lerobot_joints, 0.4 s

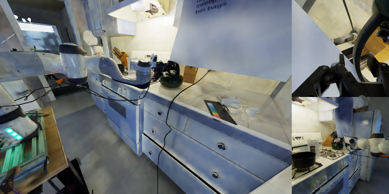R joints 9 93 -89 -59 7 196 49, 904 -353 172, 83 -56 -4, 42 67 -61, 44. Camera 207 -698 310, 64 60 -48, 69 -72 2
{"j1.pos": 8.7, "j2.pos": 93.4, "j3.pos": -88.5, "j4.pos": -58.8, "j5.pos": 6.7, "j6.pos": 196.0, "j7.pos": 48.6, "grip.pos": 50}

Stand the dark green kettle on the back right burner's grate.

{"j1.pos": 9.1, "j2.pos": 93.6, "j3.pos": -88.6, "j4.pos": -59.5, "j5.pos": 6.9, "j6.pos": 196.1, "j7.pos": 48.6, "grip.pos": 50}
